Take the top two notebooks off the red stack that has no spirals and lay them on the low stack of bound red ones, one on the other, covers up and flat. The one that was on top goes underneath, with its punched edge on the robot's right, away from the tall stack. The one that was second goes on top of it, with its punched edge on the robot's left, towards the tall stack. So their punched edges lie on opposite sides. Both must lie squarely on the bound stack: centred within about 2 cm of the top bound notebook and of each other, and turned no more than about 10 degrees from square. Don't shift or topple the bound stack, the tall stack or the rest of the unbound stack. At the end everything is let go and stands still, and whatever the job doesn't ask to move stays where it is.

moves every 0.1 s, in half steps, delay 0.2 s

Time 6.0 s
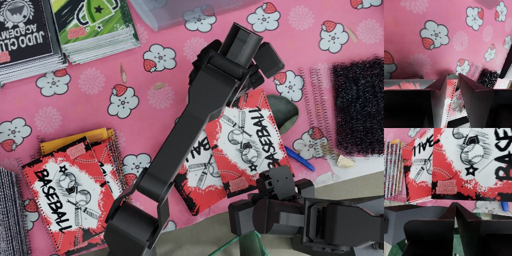C579 R531750257454584527588539529001 L527738318536589528577454545017

R521476530497502506500 L380390478521504513500
R527488541497502506515 L377398464520504514500
R528494540499502507506 L376402454521502516500
R529500541497502508513 L374414438521502519500
R528500543497500508507 L376420429520502520500
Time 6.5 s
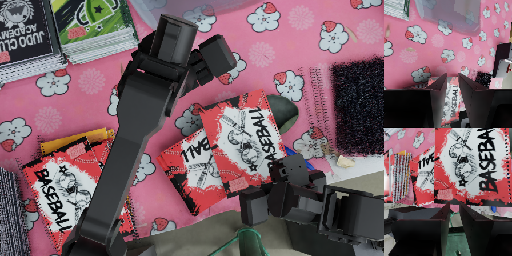C579 R536743264450583526586543526020 L496711311528586543583456534017

R527500541496500507512 L377432413518502524500
R525502540496500507506 L380442405518502524500
R527504541497502508512 L387458389518502527500
R527506541499502507506 L395466379517500528500
R524506538499500507511 L409482365515500533500
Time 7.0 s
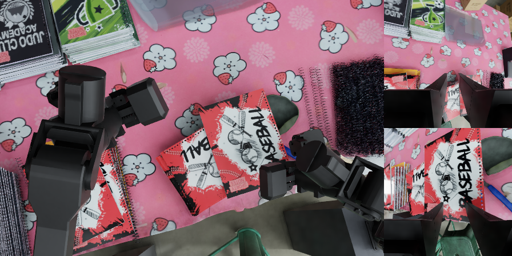C579 R543744275445580525583550523038 L466693289514582556591467525017

R522508534499500507505 L416492358514500534500
R517514523497500506506 L433508361511500534500
R508516511 L444516367508498534500
R501510504 L465520397505500528500
L478516424504498521500
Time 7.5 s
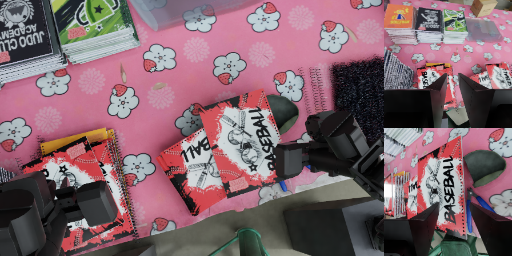C579 R547746282441577524581555521049 L447692255492576565597491522017

L492510463501500510500
L497502489
hold
hold
hold
